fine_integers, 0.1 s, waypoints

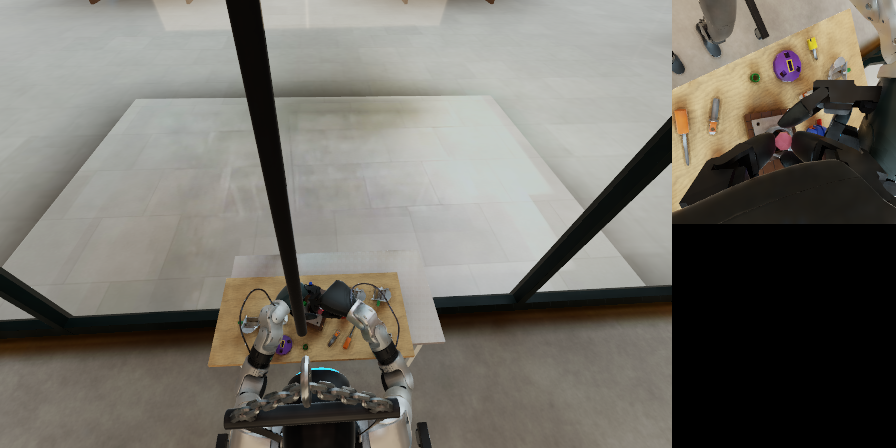R 311 -2 238, 1 52 -86, 41 78 48, 13, tips -25 69 123, -24 90 121, -58 39 53. L 320 8 224, -23 -71 -67, 83 -50 25, 23, tips 13 64 125, 12 90 123, 46 35 50. Camera -75 -17 1056, 66 -4 -75, -5 -100 1
31104,-232,23841,-6134,-28680,-8021,1332,-2512,6890,12320,-2449,8950,12119,-5773,3881,5350,32039,818,22446,21836,10741,-7517,2341,1332,6424,12527,1222,9022,12326,4638,3498,5034

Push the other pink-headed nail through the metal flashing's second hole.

31047,-242,23834,-5990,-28700,-8000,0,-2512,6889,12320,-2453,8963,12123,-5772,3881,5349,31948,847,22308,21871,10728,-7495,3029,1320,6499,12508,1215,8999,12319,4638,3498,5034
